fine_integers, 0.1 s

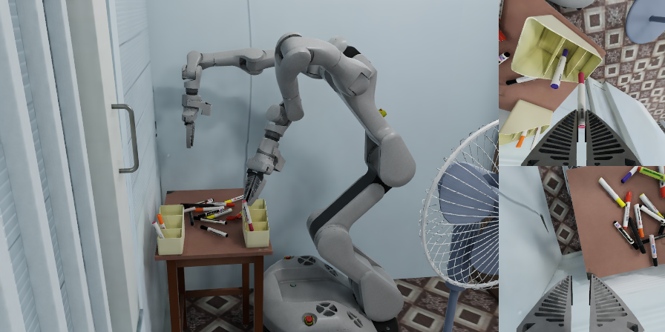R 619 -297 228, 8 4 -100, 21 98 6, 32. L 403 285 184, 39 37 -84, -59 80 8, 13. Camera 559 1782 870, -10 -93 -34, -99 11 0
61862,-29695,22810,3270,30478,772,3174,40258,28513,18369,-7782,24851,3397,1260

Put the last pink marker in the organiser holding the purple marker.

61872,-29697,22804,3275,30467,788,3182,39632,28045,15297,-7737,24872,3349,615
